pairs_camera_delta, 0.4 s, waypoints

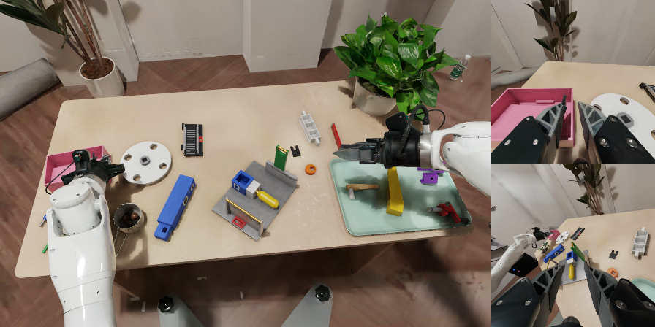R 228 -23 741, -86 0 51, 50 -26 83, 32. L -401 -11 878, -21 -45 87, 97 -20 12, 19. Camera 816, 0 -53 -85

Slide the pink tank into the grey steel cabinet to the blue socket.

R: position x=+0 y=-1 z=-1 rotation rx=+0.1 ry=+0.1 rz=-0.1 grip=-1 | L: position x=-12 y=-25 z=+48 rotation rx=-0.4 ry=-0.6 rz=-0.2 grip=-1
